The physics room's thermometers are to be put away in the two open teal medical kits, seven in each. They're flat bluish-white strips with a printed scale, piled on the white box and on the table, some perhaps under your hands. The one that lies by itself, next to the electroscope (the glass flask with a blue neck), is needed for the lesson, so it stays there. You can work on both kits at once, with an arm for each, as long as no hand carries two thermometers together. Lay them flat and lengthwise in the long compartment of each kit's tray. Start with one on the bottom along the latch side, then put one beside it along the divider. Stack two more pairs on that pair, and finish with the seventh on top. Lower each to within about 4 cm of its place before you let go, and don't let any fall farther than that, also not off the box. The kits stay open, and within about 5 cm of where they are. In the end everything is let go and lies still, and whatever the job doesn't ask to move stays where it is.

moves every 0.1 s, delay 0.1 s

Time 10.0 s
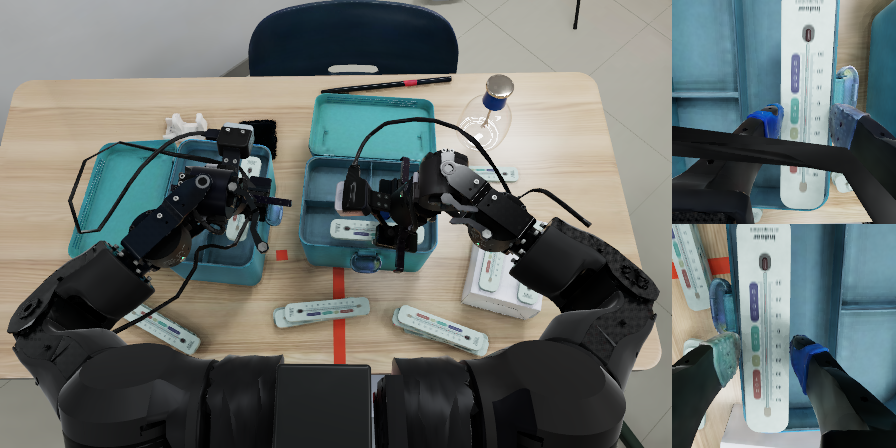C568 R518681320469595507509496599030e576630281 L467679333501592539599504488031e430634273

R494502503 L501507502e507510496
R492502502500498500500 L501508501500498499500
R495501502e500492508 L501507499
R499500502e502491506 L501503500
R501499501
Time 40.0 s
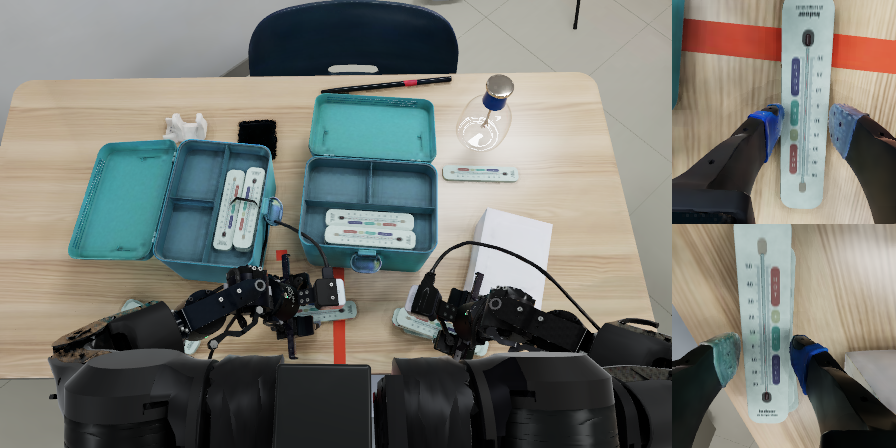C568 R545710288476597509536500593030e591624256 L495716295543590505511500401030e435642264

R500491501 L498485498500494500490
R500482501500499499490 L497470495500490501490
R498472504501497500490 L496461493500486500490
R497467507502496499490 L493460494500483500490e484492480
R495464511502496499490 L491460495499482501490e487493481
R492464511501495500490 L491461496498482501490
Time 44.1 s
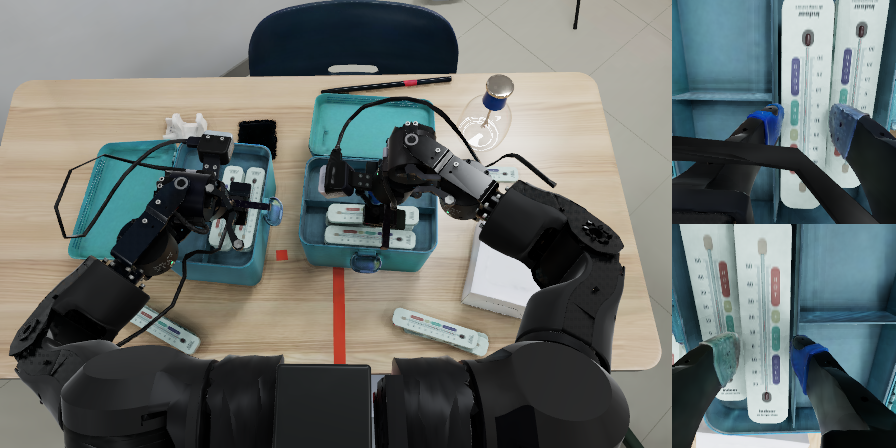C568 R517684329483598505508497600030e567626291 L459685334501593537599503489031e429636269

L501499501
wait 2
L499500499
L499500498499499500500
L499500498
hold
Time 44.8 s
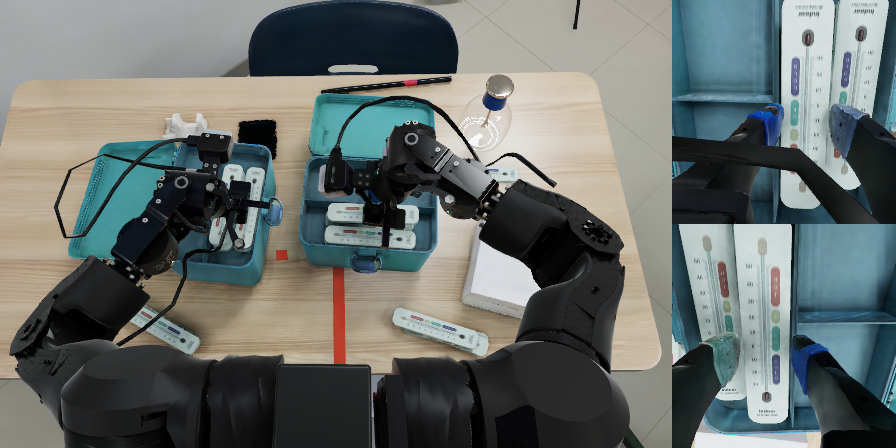C568 R517683329483598505508496600030e567626291 L459685334501593538599503490031e430636269

R500500500500500500514 L499500499499500500514
R500500500501500500510 L499500499499500500510
R500500500500500500505 L499500499500500500505
hold
hold
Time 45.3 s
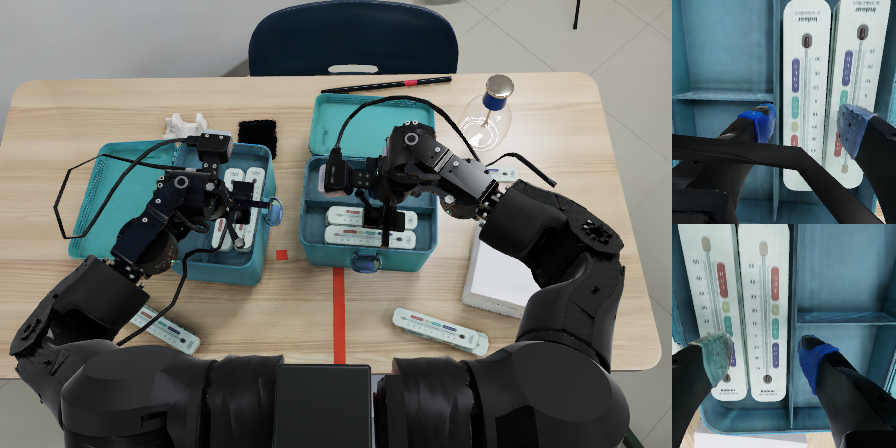C568 R517683329483598505507496600041e568626291 L459684334501593537599503490040e429636269

hold
R504496493 L493494490500496500500
R507492486500501501500 L486489481500492500500
R509490477500503501514 L480491472499487500517
R512491470500504501514 L477495468498483500517
R507494477499502502508 L485499476498490500509
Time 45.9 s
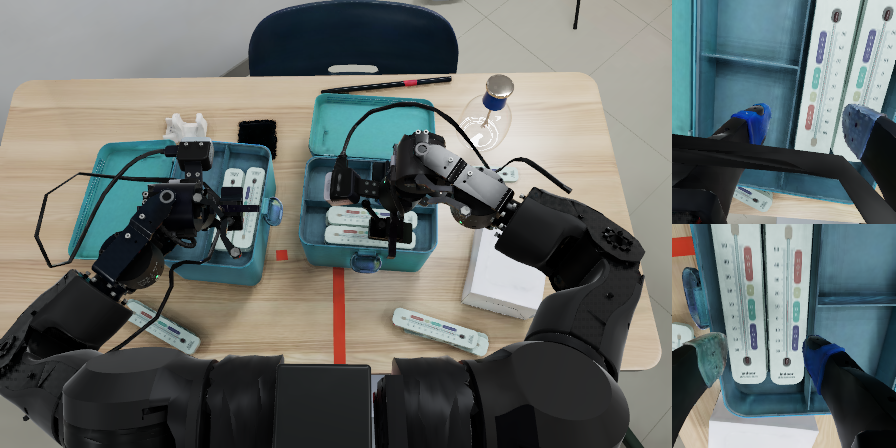C568 R520680323482598506509495599050e572625288 L454680327496592539600502506051e426634263

R507498475499503501500 L484501476498490500500e498505475
R510499469499505501500 L481500471499484499500e510519463
R507500474 L487503475498488499500
R509503476499502501500 L492509471496488497500
R511506470500504502500 L485506469498484498500
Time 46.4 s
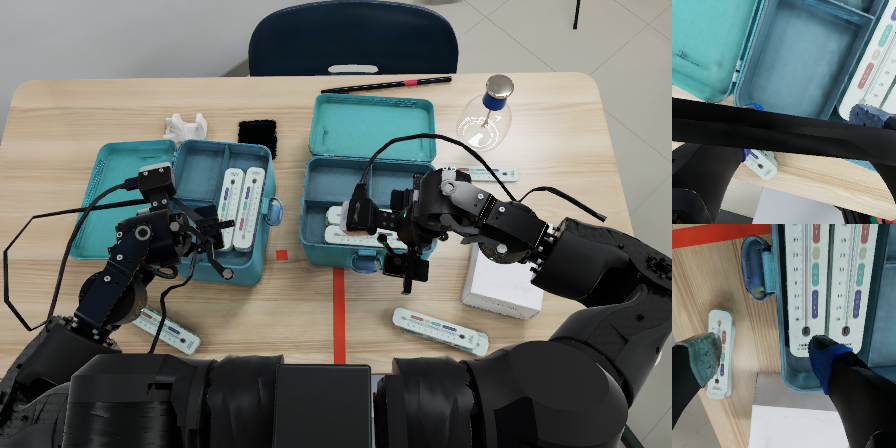C568 R524679311480598506514497599054e581624280 L445678316488592536596502527056e426637250

R509505475499503501500 L489506476499488498500
R510508476498503501500 L491510473497488498500
R513512473499505502500 L484509470498484499500e524511468
R512510477498504501500e510501476 L489508477499487498500
R512513478498503501500e508501476 L492513475498487497500
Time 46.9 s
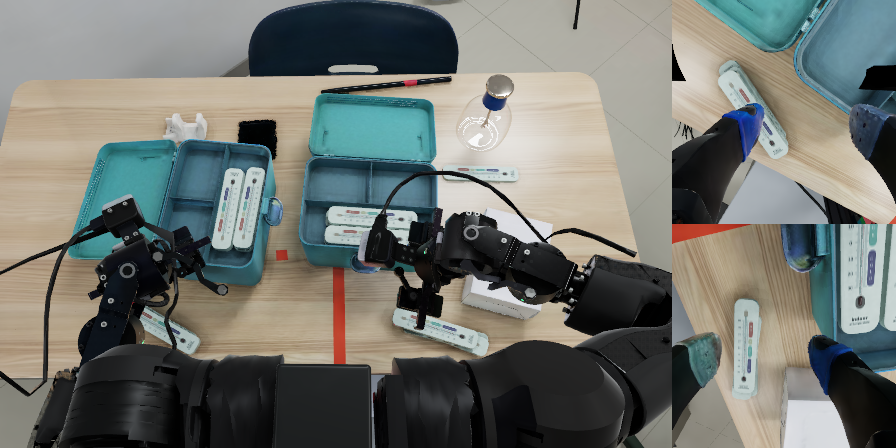C568 R530682300478597508522497598054e588622270 L438680305480593532587501550056e435643237

R515517480500504502500 L486514472498484498500
R514514482498503500500 L488511478498488499500e526507480
R516517484498504500500 L490516478499487499500e531509482
R517522486500504502500 L490521477500483498500
R519519486498504499500 L493518480498487498500
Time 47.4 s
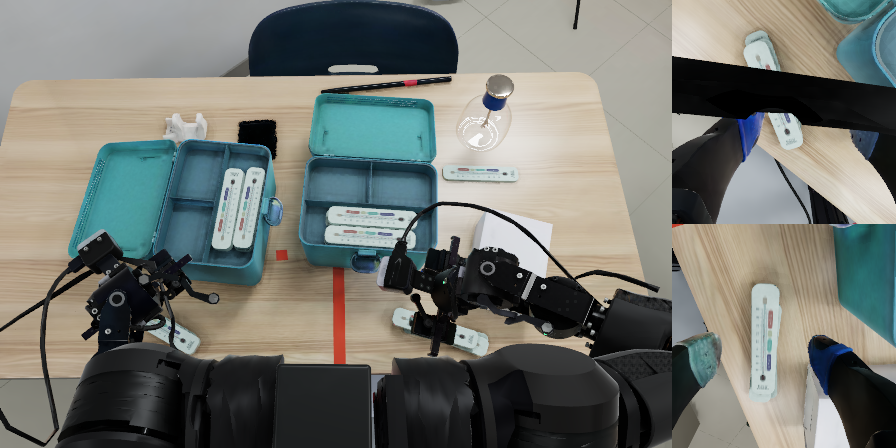C568 R535689293474596510526497596054e592621262 L432685295475593528573500568056e445646229

R513516491498503499500 L496520485498489498500e529508496
R508514495 L496522491499488499500e534511502
R509515494498502500500 L500523491499487497500
R506511495e499505493 L501516496500492498500
R504510497e498507494 L500513498500496499500e520505505
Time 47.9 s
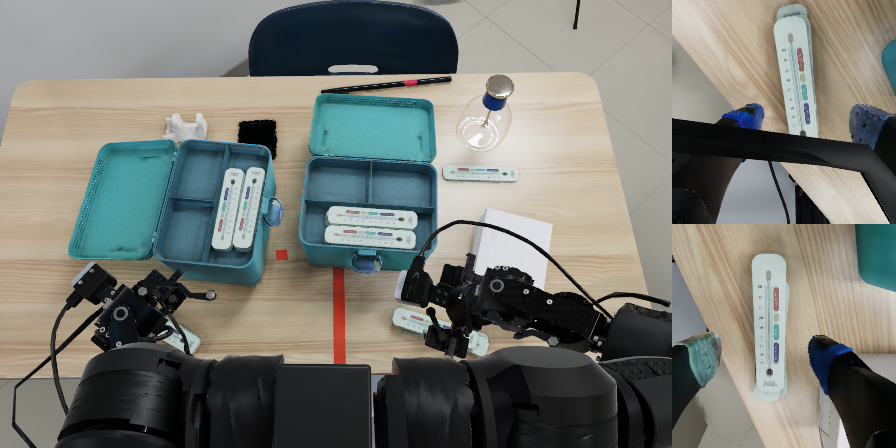C568 R540697290475596509530499595054e593619259 L429695289472594520559500581056e457649227

R502508499 L501512499e520505506
R500507499 L503512500
R500506498 L502510500
R500506498 L501509499
R500506498 L501509499
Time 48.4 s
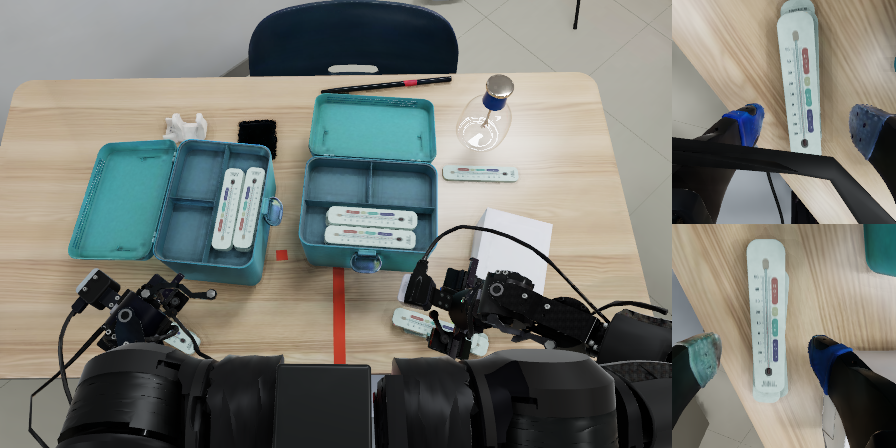C568 R542700290476597509531499595054e592621258 L428699289471594520556500583056e462650228

R500506498 L502509500
R500505497 L502506500
R500503497 L502503500
R500502497 L502502500
R499501498 L501502500
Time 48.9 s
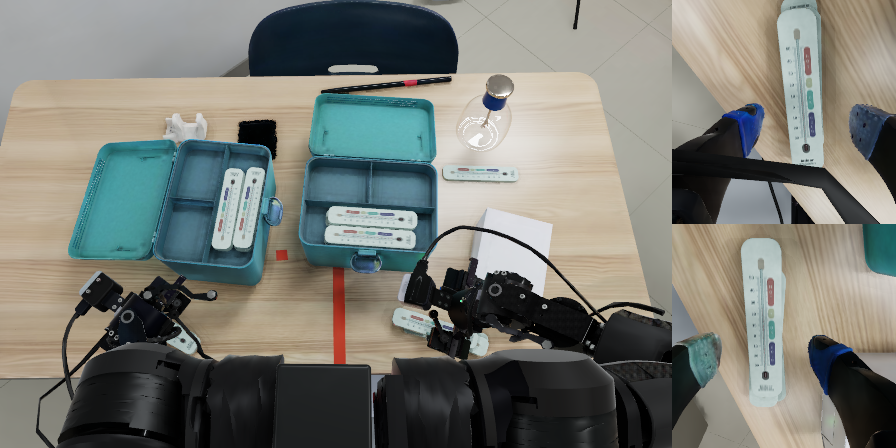C568 R542701290476597510531498595054e592622258 L428702289471594519556500583056e463650229

R500501498 L501502500
R500501498
hold
hold
hold
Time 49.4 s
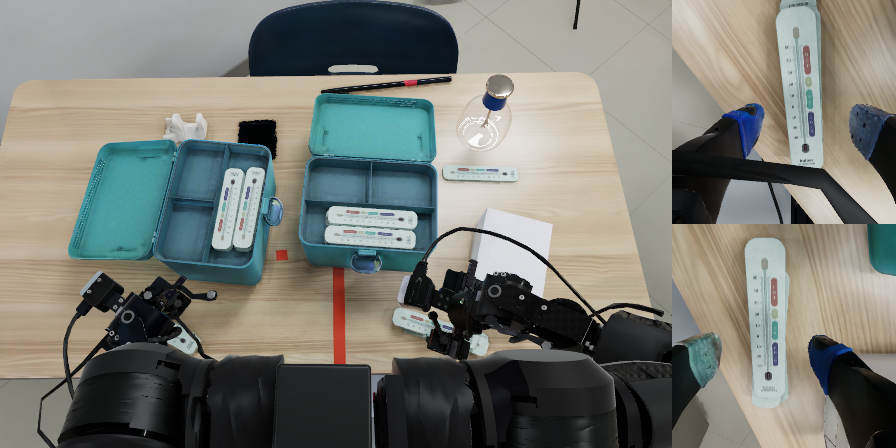C568 R542702290476597509531499595054e591623258 L429702289472594519556500583056e464650229

hold
R502509499 L501508499
R504517497 L502517499
R504521495 L504521497
R504520495499499500500 L504520498
R502516497 L503515499
R501512498 L502511499
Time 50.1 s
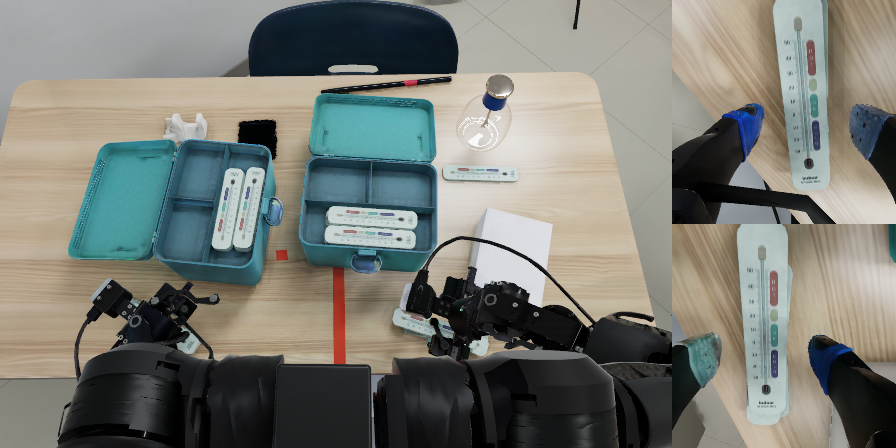C568 R544709289476597509531499595054e590625257 L429710288471594520556500583056e465651230

R499506499 L501506500
R499502499e498504496 L500502500
R499500499500500500464e499503496 L500500500500499500462
R499500501500501500464 L500500500500499500462
R500500502501500500478 L500500500500500500476
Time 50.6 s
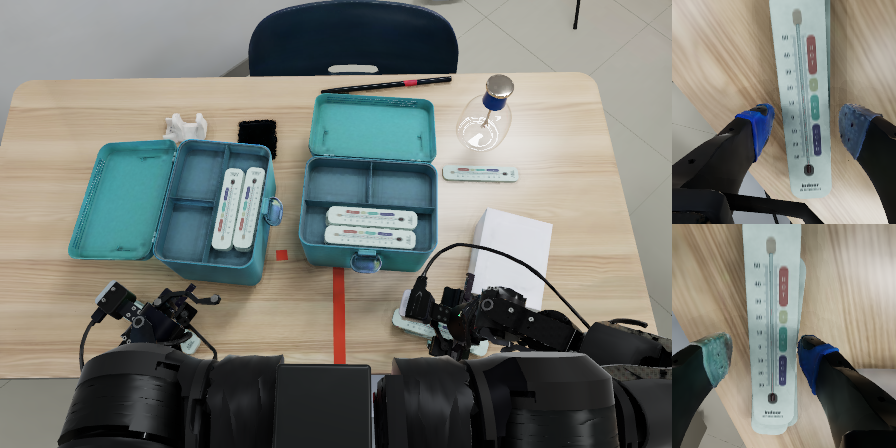C568 R543712287476597508530500595035e589627257 L430712288472594520556500583037e466651230

R499499501501500500489 L499500500500500500488
R500499501500500500489 L499500499500500500488
R500500500500500500489 L499500500500500500488
R497493502 L501485497500505500490
R493485501500499500490 L502470494499510500490
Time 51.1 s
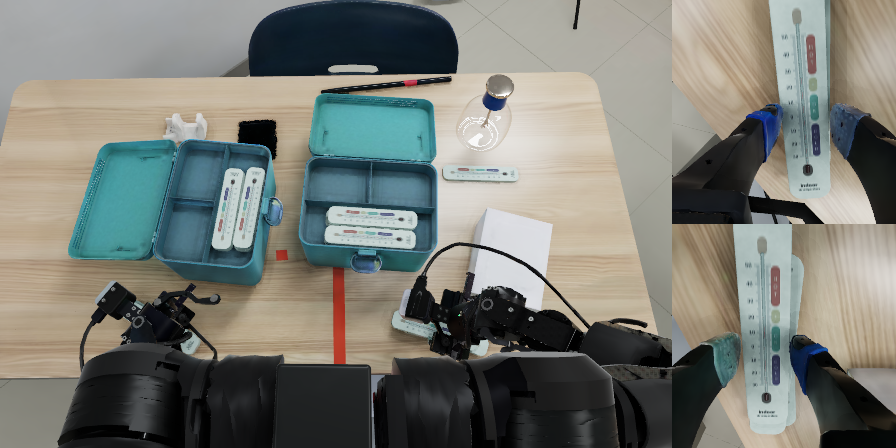C568 R543712288476597508529500596030e589627257 L430712288473594520556499583032e466651230

R493487502 L499476495500508502490
R493482504501497499490 L499476496499512502490
R491474506501495498490 L504469494498517501490e477488482
R485468509502494500490 L502459498499519502490e472486482
R485468510502494499490 L505460497498520502490
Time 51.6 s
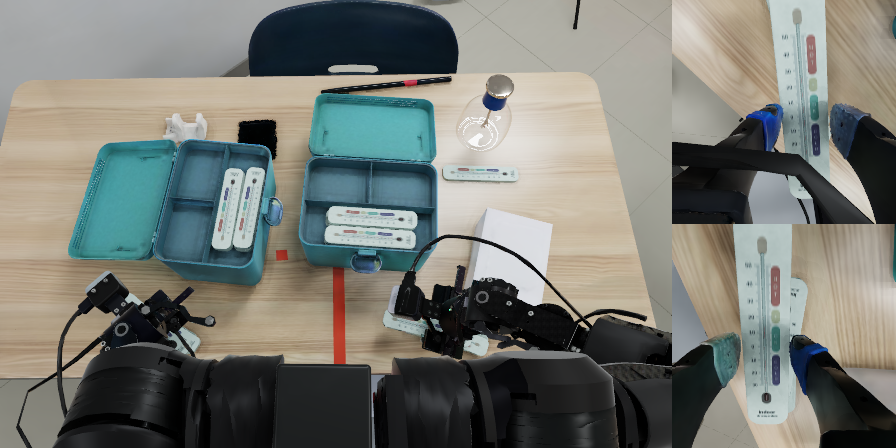C568 R539703288477597506525500597030e590626258 L432697286478594524572500569032e459647223

R485468513502494499490 L508459503499520502490
R484469515502495500490 L510458506499520501490
R484471518503495500490 L514459515500520502490
R483472519502495500490 L518462523500519502490e426472528
R485476520502496500490 L521472530501519502490e424468541
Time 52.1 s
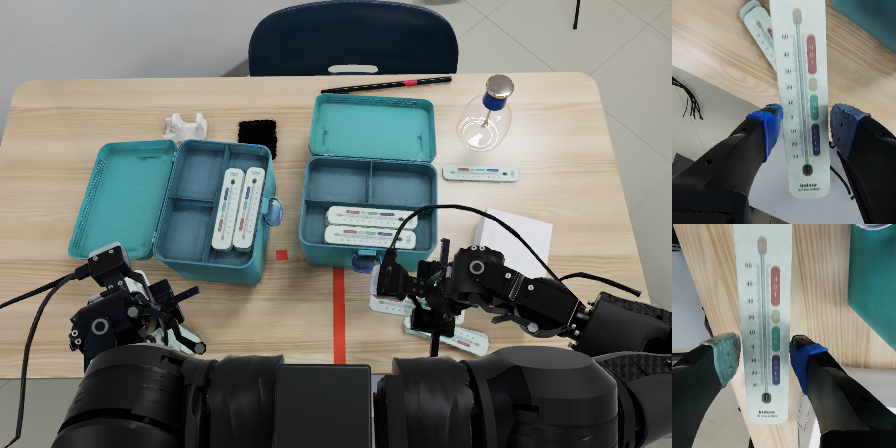C568 R533689293480598505517499599030e588626263 L438678289487595527590500543032e445642224

R487481521503496500490 L516481529499520505490
R489485518502497500490 L515484530500517505490
R490488520501498500490 L515491532501513503490
R491490522501498499490 L516496535501513503490
R491490522502498499490 L518499535501512501490
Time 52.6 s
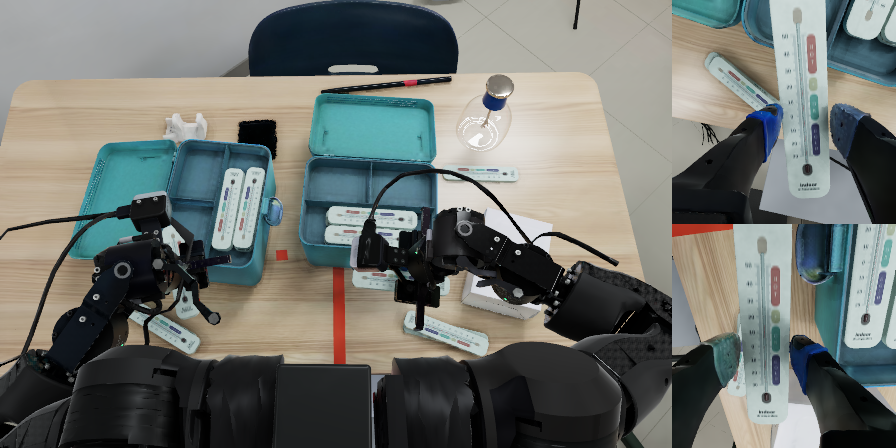C568 R526681301480598505511497599030e584628271 L449672303493596528598502517032e423633244

R490493522501498500490e492493523 L518500536502511501490
R490497523501498500490e492490524 L520504535502509500490
R493500523501498499490 L522507533501509500490
R491502519500498499507 L523509532501509499506
R491504518 L522509529500508499500
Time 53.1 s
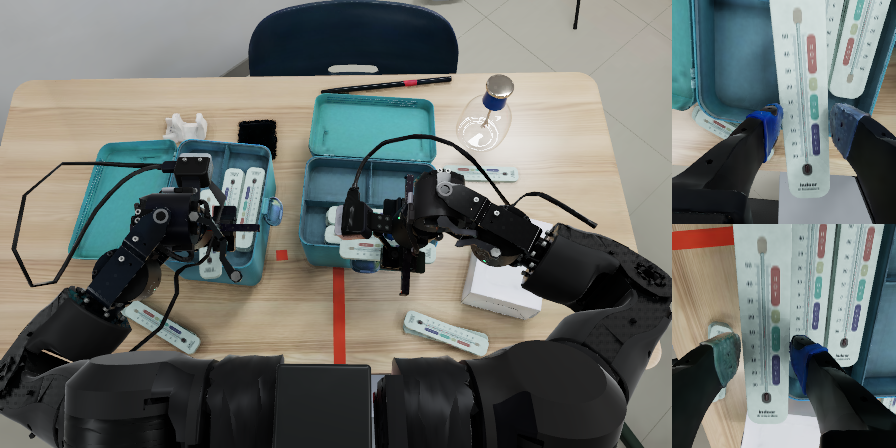C568 R522679312480598506508495600030e578627280 L457676318497596529600503500032e427636261

R493504515 L519509525500506499500e512502524
R495504512500499500500e494495511 L515507521501505499500e508498520
R497501508e497493508 L508502512501503500500
R499501506 L507502509
R498502504 L508505508
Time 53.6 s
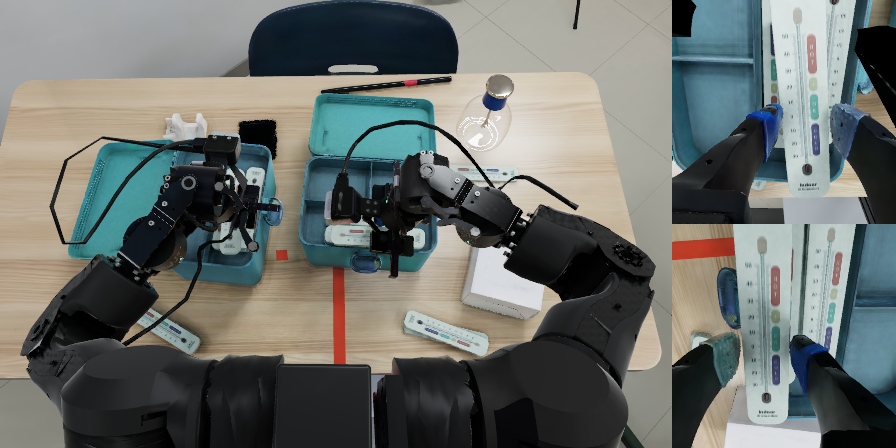C568 R519681318480598506507496600030e574627285 L464679328500596529600503492032e432638270

R497502504 L508506508500502500500
R497502504 L506504507
R497502504 L505503507
R498501504 L505503507e501496508
R499501504 L506503506e501496508
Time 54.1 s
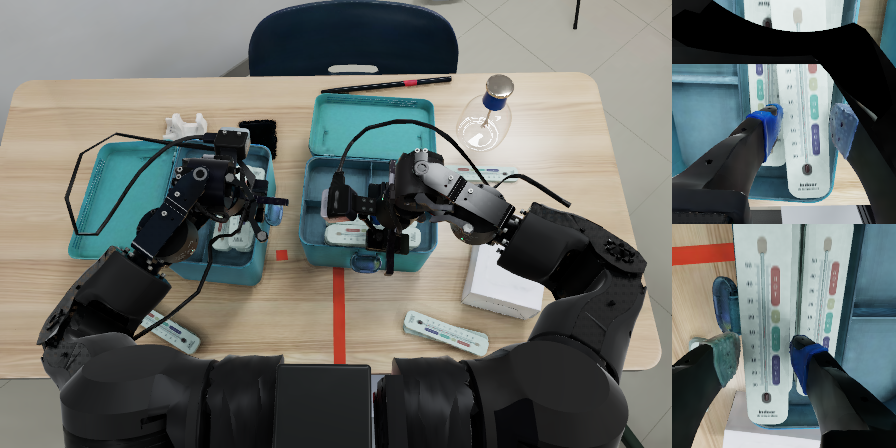C568 R517682319480598505507497600030e573627286 L466682331501596529600502491032e435639273

R499501505 L504502506500502501500
R499500504 L502501505
R499499503 L503500502
R499499502
hold
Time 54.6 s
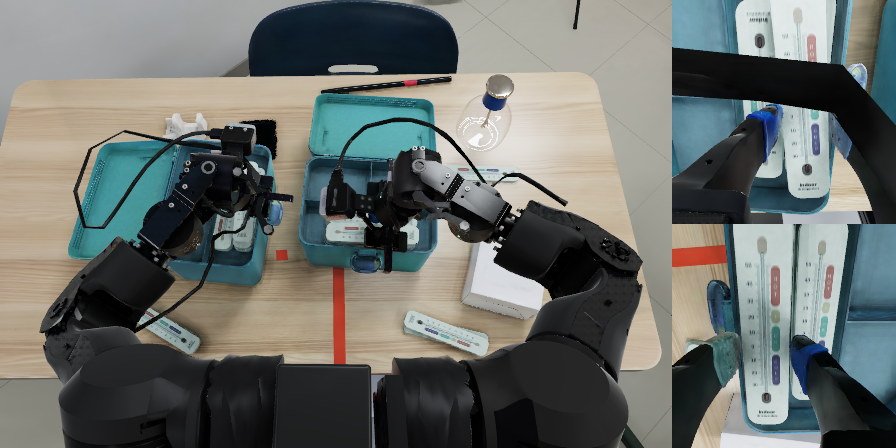C568 R517683320480598505507497600030e572628286 L467683333500596529599503490032e435638275

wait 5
L500501500500502500500
L499502499500504500500
L498503499500504500500
L498503498499505500500
L497503498499503501500
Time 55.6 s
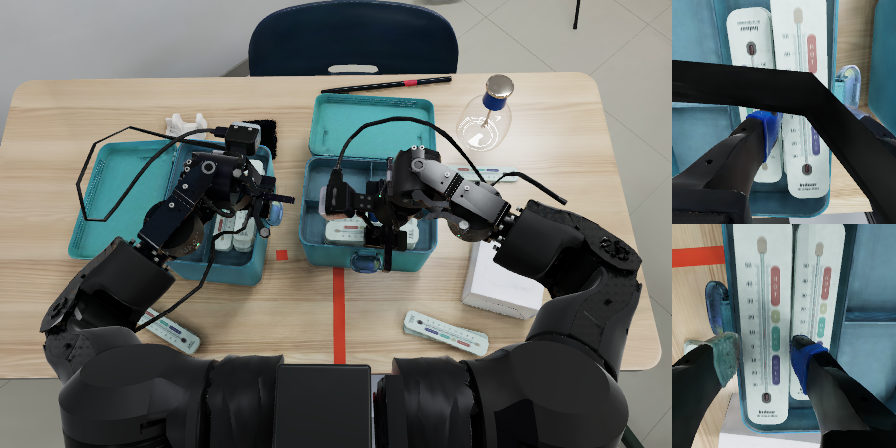C568 R517683320480598505506496600030e572628287 L469683334502595530599503484032e435638275

L497502499
L497501499
L498501499
L498501499
L498501499
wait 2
